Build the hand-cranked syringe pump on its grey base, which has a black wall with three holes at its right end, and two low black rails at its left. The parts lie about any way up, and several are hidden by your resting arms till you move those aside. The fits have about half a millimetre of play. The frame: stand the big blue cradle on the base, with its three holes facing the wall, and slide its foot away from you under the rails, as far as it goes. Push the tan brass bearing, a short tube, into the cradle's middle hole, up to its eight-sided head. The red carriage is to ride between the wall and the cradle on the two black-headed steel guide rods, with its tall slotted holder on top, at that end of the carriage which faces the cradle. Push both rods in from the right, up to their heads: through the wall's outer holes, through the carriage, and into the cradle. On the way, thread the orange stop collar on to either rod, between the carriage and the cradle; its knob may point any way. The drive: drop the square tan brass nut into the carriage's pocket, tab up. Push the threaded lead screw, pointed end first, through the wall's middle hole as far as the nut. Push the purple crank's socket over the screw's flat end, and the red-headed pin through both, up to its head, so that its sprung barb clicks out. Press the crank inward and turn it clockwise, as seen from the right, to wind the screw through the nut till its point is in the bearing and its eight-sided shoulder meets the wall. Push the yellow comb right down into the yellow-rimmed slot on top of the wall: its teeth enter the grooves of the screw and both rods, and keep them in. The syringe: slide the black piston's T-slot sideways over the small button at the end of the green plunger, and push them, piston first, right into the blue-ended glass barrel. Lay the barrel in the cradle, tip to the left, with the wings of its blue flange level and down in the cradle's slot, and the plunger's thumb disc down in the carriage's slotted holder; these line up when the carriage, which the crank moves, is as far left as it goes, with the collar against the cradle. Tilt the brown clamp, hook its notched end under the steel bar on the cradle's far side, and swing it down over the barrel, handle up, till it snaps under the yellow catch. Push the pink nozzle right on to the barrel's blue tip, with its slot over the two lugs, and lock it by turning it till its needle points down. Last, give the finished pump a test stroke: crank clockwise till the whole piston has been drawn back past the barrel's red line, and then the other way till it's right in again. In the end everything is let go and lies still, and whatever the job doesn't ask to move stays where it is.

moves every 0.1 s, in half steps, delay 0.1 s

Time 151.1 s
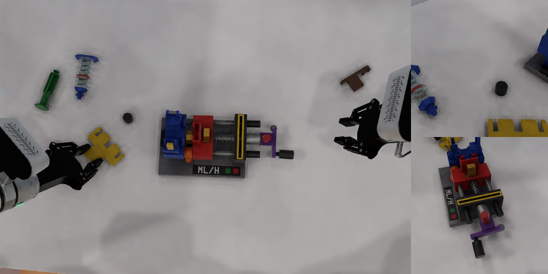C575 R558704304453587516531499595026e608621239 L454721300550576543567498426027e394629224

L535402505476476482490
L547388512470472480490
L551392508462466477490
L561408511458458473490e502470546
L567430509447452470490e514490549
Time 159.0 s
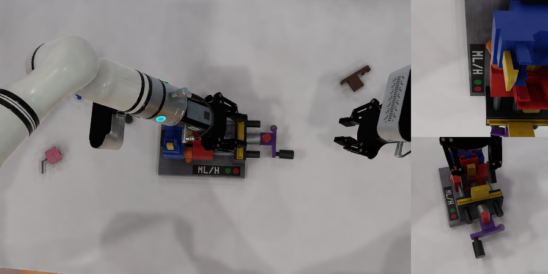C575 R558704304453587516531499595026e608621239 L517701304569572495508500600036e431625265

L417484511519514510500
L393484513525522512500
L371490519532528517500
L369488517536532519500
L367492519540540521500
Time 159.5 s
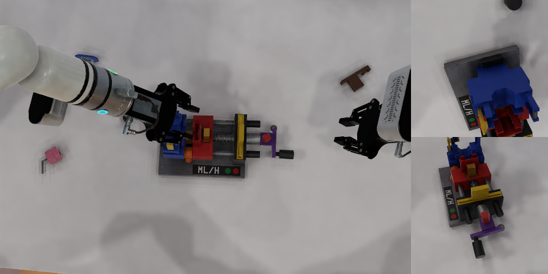C575 R558704304453587516531499595026e608621239 L491697307560580499531478592036e416619263

L367496519542546525500
L369500519542552529500
L369502519543558533500e458480475
L373508518541562535500e466486479
L379514516537564537500
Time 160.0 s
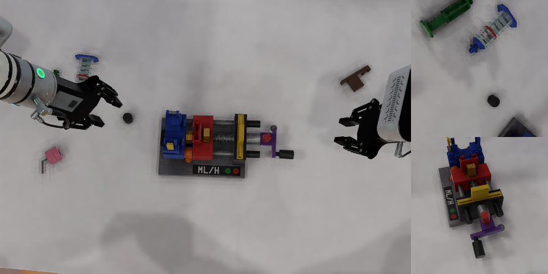C575 R558704304453587516531499595026e608621239 L459698312539592508579463549036e404613258

L385518515533564539505
L389522515529566540505
L401542516525564538506
L413562515519562539500
L439564509512546529500
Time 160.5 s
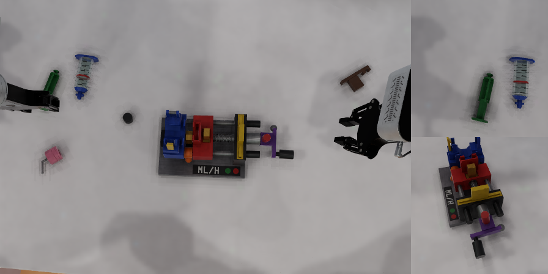C575 R558704304453587516531499595026e608621239 L432707316512598517598491485042e400611255

L464556507508532519500
L484532503503516510500
L498512498
hold
hold
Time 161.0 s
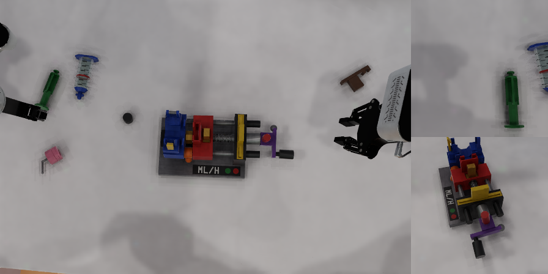C575 R558704304453587516531499595026e608621239 L427714317506598519596500472042e403615256

L505516518500500500495
L511530533500500500495
L519542533500502498494
L520552522
L515546511
L514536505
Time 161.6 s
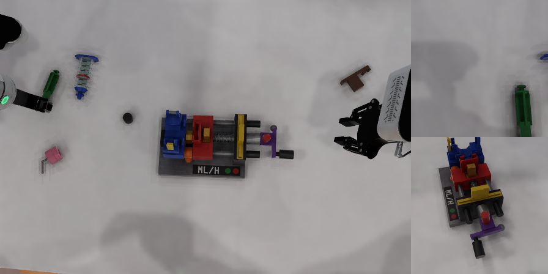C575 R558704304453587516531499595026e608621239 L428724324505598519596500471037e411619260

L508520503500498498476
L508506501500498498476
L506500502502500500484
L502500502502500500489
L498500498500500500489
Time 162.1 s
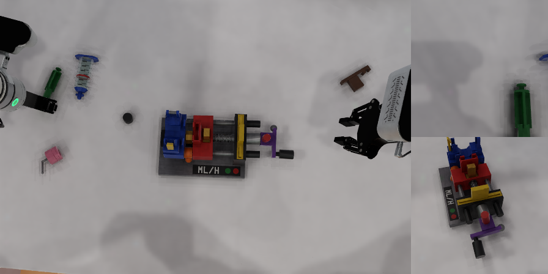C575 R558704304453587516531499595026e608621239 L430726324506598519596500471024e414622260

L494500498500500500489
hold
hold
hold
hold
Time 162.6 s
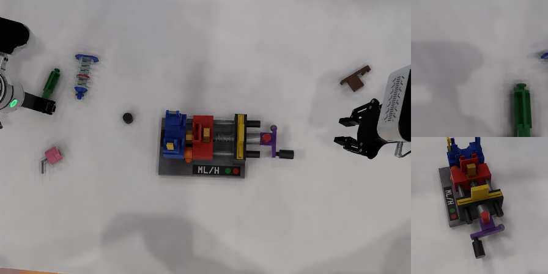C575 R558704304453587516531499595026e608621239 L429726324506598519596500471024e413621260

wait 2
L502476500
L504454498500498500490
L514440481496484500490
L527438460494470500490
L549436442492456501490
L557436431492442503490
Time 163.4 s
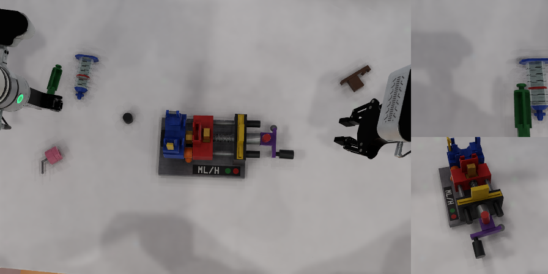C575 R558704304453587516531499595026e608621239 L438712317504598517600497496024e409615260

L570452424492434505490
L574468422492426505490
L582486419494422502490
L586494421496422504490
L588504421498424504490
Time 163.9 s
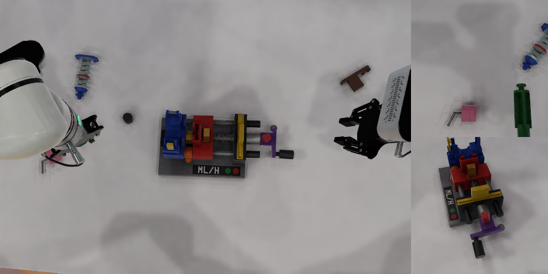C575 R558704304453587516531499595026e608621239 L457704297492599510576500565024e418616264

L590510418498422506490
L587528417500428506490
L590542418503430508490
L578558423500446506490
L571566432500460506490
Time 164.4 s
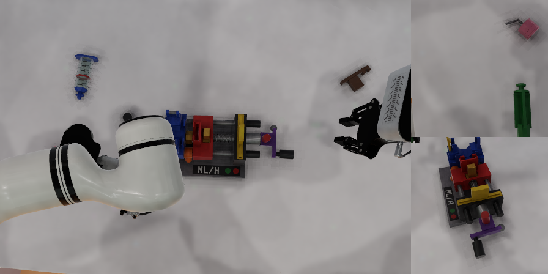C575 R558704304453587516531499595026e608621239 L478712277483598503518500598024e440628265

L545564456502476504490
L530558473500492502490
L507544489
L503532494e506494503
L500518496e501490508
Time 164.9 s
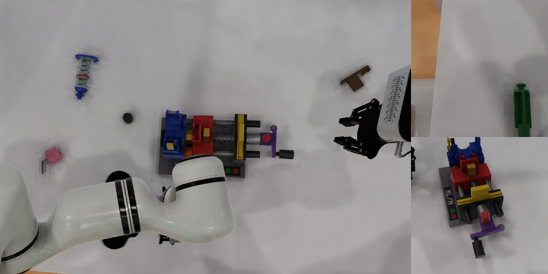C575 R558704304453587516531499595026e608621239 L484725271480598501506500600024e451634260

L500504502
hold
hold
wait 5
L500500500500500500514
L500500500500500500511
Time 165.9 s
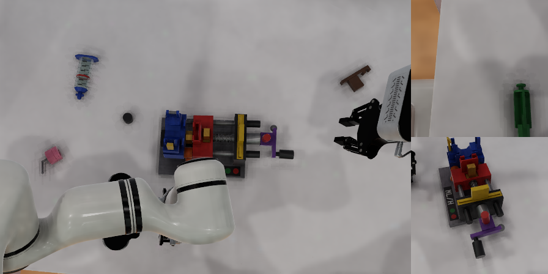C575 R558704304453587516531499595026e608621239 L484726271480598501506500600026e451633261

L500500500500500500508
hold
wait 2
R481496490500498504500 L502478500
R462494477501496508500 L504458500
R434492459501492514500 L499448514506494496500
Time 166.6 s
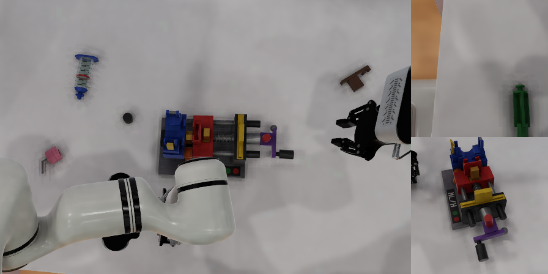C575 R554703301451586516530499595026e608622238 L485722271480598501506500600034e448632262

R418492449501490518500 L492448529507488491500
R405500442502486524500 L477450556515476483500e428470524
R401510438502486526500 L468450577520466474500e403472514
R398518436502486526509 L456464596523456466500
R398524436502486528509 L457476606525446458500
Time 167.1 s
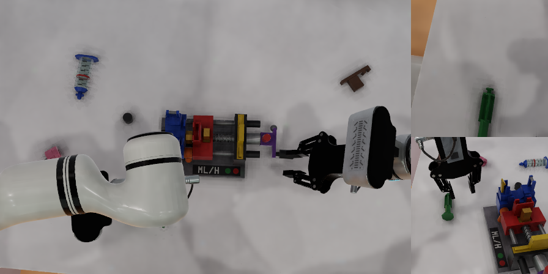C575 R531704287433574511517501599029e605631230 L481710286498599512480488597034e433628263

R401534440502488528511 L453488606522442452500
R403542442502490526507 L454494602518444448500
R411554445502492522508 L454506594512450453500
R420560450499494518505e430556478 L455516590509458457500
R439550463499496512500 L470518569503470468500
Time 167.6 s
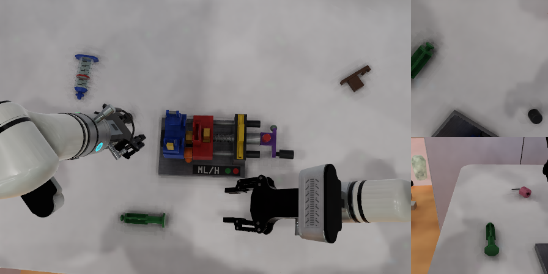C575 R508717273419559506507500600043e594644224 L471709311530590532435494576034e410631250

R452536472499496510500 L476516550502480478500
R477520488 L494506525501490488500
R490504497 L500502506
R496496502 L504498500
R500500500
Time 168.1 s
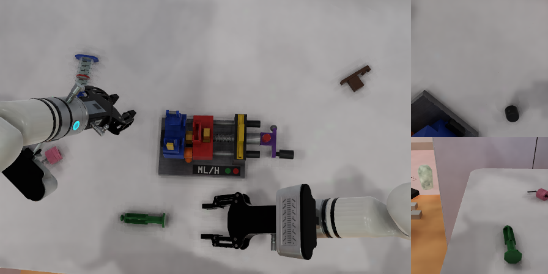C575 R502721270417555504505501600043e586649223 L468711318535587536428500570034e408633246

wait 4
R478496500500502500500
R454492502
R432490502502504500494
R424490504502504500494
R436506503502502500494
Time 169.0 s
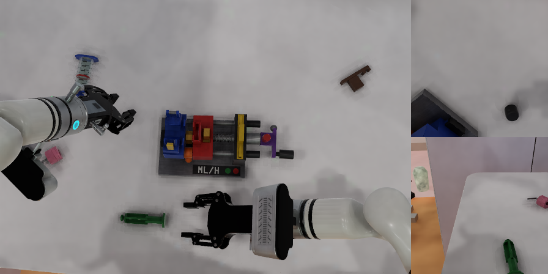C575 R490719270417555507509501600039e582650223 L468711318535586536428500569034e408633246

R454524504
R472532500
R480528500
R490514503500502500477e493498513
R494502502500502500477e505496510
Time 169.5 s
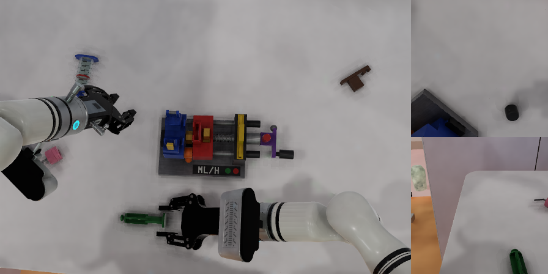C575 R483725270417555507509500600028e575652225 L468711318535586536428500569034e408633246

R502500504500500500485
R504502504500500500489
R504502502500500500489
R502500500500500500489
hold
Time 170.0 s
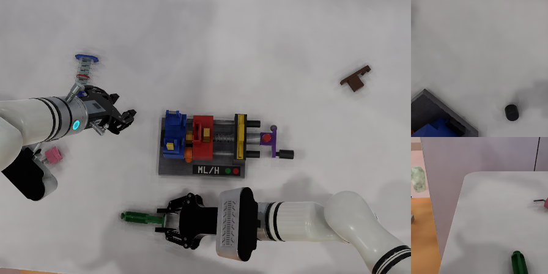C575 R483725271417555507509500600025e577652225 L468711318535586536428500569034e408633246

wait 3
R502478500
R502456502502500500490
R527442514529494506490
R550438522551490510490
R571430530563494511490
R575418532575492512490
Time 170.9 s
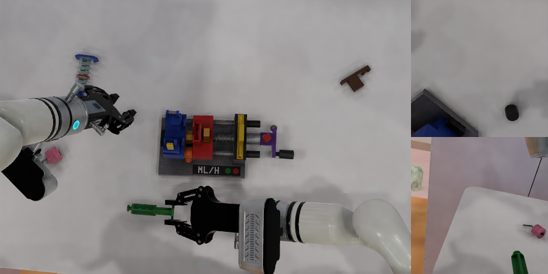C575 R490709275413545518503467594025e584651217 L468711318535586536428500569034e408633246

R581418533577496508490
R577416532575500506490
R575414532579504504490
R575414532578506502490
R569412532574510498490
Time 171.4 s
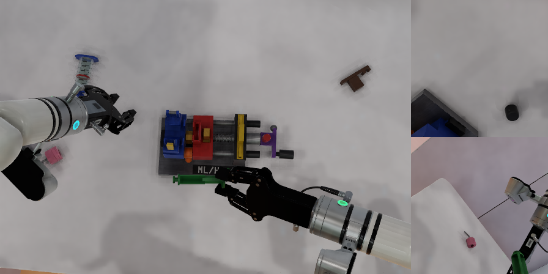C575 R511687284411519542502411545025e587650201 L468711318535586536428500569034e408633246

R567416533572512496490
R552432524558512495490
R540450519540512497490
R519474508520506500490
R504492504
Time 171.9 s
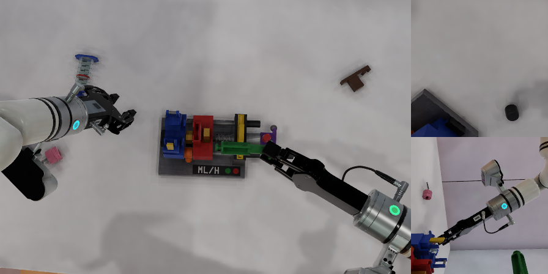C575 R524672290417501555500400501025e584651197 L468711318535586536428500569034e408633246

hold
R498496502
R498496500
hold
hold
hold
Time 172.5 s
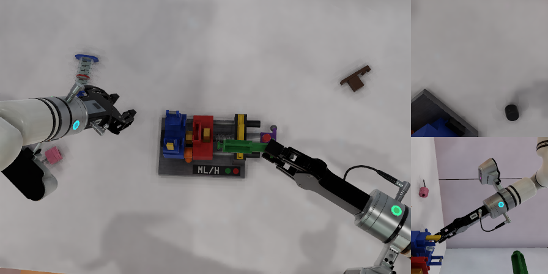C575 R523672290416500555500400501025e584651197 L468711318535586536428500569034e409634245

hold
L500522498
L498542496
L500560498500498500494
L504564504500498500494
L508552503
L510534505
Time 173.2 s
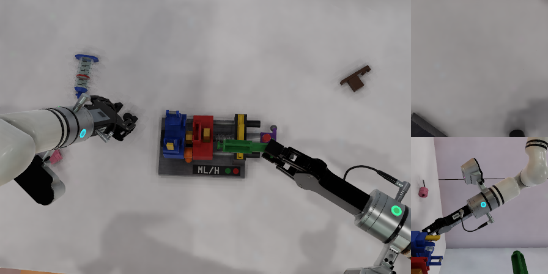C575 R523672290416500555500400501025e584651197 L468724318534587536427500569029e412637244

L508514505500500500478
L504506502500500500478
L500502502500500500487
L498502500500500500491
L498502500500500502491
